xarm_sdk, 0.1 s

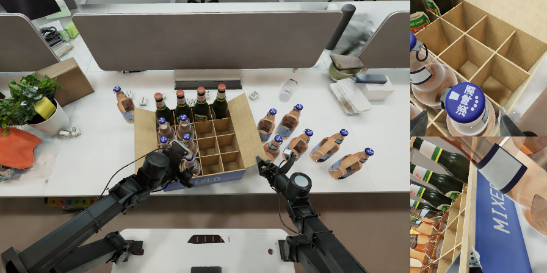R 306 -196 154, 84 49 -24, 9 -56 -82, 4. L 274 71 202, 60 -51 -62, -65 -76 0, 60. Camera -8 2 896, 48 0 -87, 0 -100 0
right.set_servo_cartesian([305.5, -196.1, 153.9, -106.4, -31.2, -50.9])
right.set_gripper_position(38)
left.set_servo_cartesian([274.4, 71.4, 202.1, 179.7, -51.9, -40.4])
left.set_gripper_position(579)

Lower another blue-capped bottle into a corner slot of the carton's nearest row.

right.set_servo_cartesian([305.5, -196.1, 153.9, -106.6, -31.2, -50.8])
right.set_gripper_position(0)
left.set_servo_cartesian([269.3, 104.2, 216.4, 179.6, -50.5, -36.9])
left.set_gripper_position(591)
